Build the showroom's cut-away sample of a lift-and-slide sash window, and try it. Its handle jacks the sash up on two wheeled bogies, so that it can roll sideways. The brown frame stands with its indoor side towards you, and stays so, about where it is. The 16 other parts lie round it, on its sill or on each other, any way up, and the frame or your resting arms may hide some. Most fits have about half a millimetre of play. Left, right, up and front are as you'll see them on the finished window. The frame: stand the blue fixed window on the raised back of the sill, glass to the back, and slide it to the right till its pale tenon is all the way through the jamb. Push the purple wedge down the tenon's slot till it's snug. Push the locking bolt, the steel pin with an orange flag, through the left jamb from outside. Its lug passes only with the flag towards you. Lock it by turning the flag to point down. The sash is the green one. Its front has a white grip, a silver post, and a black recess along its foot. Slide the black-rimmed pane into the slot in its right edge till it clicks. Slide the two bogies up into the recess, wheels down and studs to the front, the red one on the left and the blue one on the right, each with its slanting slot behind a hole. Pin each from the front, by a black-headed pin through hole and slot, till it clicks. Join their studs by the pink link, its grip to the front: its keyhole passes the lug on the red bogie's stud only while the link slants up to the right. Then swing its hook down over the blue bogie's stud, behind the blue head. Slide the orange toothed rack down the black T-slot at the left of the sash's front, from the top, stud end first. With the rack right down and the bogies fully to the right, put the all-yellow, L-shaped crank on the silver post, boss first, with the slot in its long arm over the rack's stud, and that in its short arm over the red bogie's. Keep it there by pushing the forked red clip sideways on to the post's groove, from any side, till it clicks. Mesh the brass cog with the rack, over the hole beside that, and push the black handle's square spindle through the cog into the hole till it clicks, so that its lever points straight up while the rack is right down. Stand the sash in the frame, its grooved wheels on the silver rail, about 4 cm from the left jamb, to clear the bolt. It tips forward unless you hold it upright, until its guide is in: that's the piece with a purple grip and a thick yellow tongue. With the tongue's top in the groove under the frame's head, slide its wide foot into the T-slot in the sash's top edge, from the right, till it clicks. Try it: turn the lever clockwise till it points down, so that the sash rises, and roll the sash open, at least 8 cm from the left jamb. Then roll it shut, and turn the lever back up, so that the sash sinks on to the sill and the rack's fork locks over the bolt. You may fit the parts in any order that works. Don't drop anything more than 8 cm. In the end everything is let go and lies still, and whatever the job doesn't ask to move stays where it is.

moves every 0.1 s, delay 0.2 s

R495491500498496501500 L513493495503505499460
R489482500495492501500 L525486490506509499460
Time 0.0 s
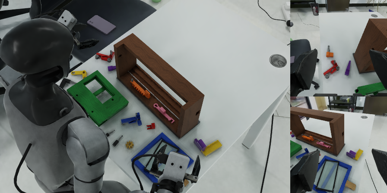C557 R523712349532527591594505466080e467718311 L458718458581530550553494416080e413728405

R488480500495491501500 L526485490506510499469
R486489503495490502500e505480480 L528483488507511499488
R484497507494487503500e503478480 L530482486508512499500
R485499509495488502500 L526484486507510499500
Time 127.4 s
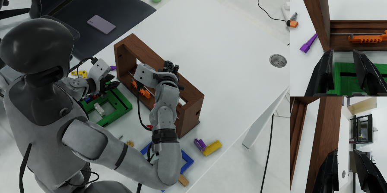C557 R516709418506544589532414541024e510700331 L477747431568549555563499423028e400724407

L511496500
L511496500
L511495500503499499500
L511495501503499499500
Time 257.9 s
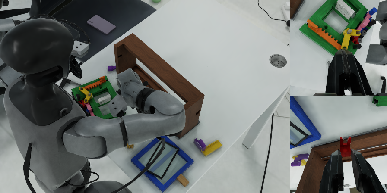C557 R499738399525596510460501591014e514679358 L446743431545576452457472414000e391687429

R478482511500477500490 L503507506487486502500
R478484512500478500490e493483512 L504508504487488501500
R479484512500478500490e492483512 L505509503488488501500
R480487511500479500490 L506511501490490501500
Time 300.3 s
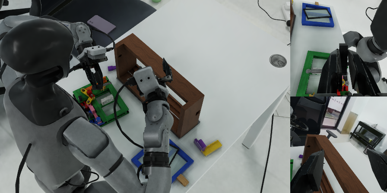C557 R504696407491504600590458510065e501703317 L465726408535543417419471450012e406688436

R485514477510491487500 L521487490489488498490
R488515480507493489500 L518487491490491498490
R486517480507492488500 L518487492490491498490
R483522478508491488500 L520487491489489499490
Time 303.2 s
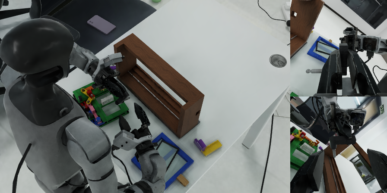C557 R487723389460486591563424515065e482719317 L485720396570510430446444437012e409697435

hold
hold
hold
R497498507501500499500
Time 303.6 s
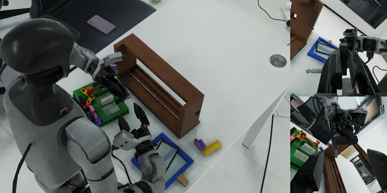C557 R487723389460486591563424516065e481719318 L486719396570510430445445437012e409697435

R495497513
R494496516
R496496515
R496497513
R496497510
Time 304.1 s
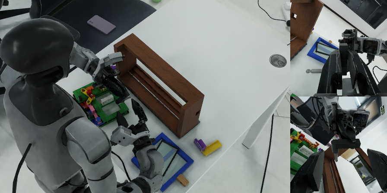C557 R485723392460486590563424515065e480720319 L486719396570510430445445437012e409697435

R496498508
R497498506
R497498505
R497498506
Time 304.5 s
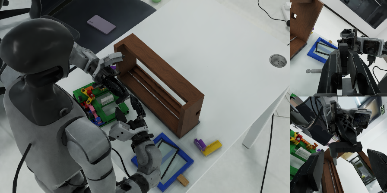C557 R484722395460486591562423515065e480721320 L486719396570510430445445437012e409697435

R497497507
R497498505
R497498504
R497498504
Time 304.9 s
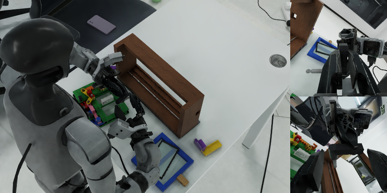C557 R484722397460486591562423515065e479722321 L486719396570510430445445437012e409697435

R498498504
R499498503
R499498502501499500460
R499498502501499500460
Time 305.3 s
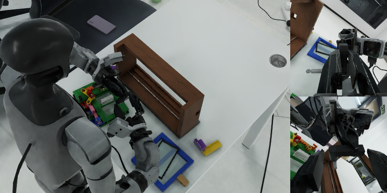C557 R483722398460486591562423515065e479722322 L486719396570510430445445437012e409697435

R498499501500499500460
R498499501500499500460
R498499501500499500460
hold
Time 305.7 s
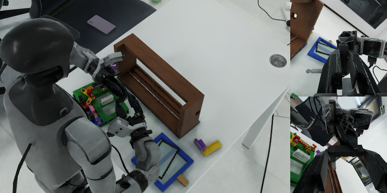C557 R483722398460486591562423515053e479722322 L486719396570510430445445437012e409697435

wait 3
L500500499500500500514
L500501499500500500509
L500501499500500500506
R504500499 L499502502
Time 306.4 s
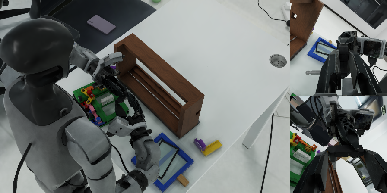C557 R482722398459486590562423516052e479722322 L486719396570510429445445438018e409697435

R503500499 L499502503
R503500499 L499502502
R503501499 L495501506
R502501499 L490500510
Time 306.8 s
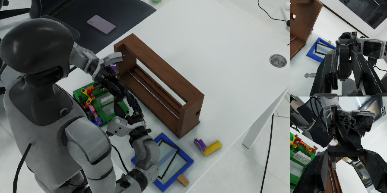C557 R482721399459486590562423516052e479722322 L486719396570509429445445438021e409697435

L491499508
L493498507
L494497506
L493498507
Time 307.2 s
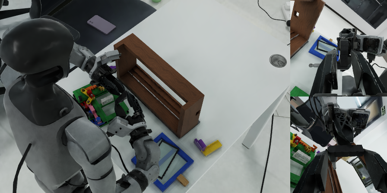C557 R483721398459486590562423516052e479722322 L483719398570510430446444437021e407696435

L494498507
L494497507
L494497507
L495498506
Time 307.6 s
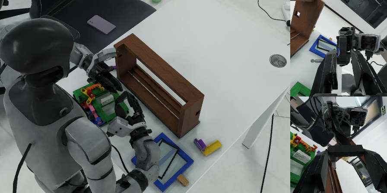C557 R483722398459486590562423516052e479722322 L481719401570510429445445437021e405694435

L497498504
L499498503
L500498502
L501498502
